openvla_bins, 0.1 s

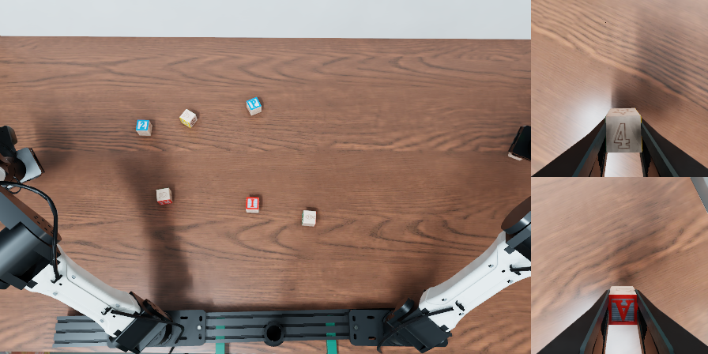R 619 -72 909, 19 -9 98, 91 39 -14, 30. L -567 -21 905, -20 -7 98, 89 -42 16, 31. Camera 892, 0 -34 -94

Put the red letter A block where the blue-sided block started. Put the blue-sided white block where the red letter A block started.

128 127 128 129 129 128 0 128 128 128 128 128 128 0
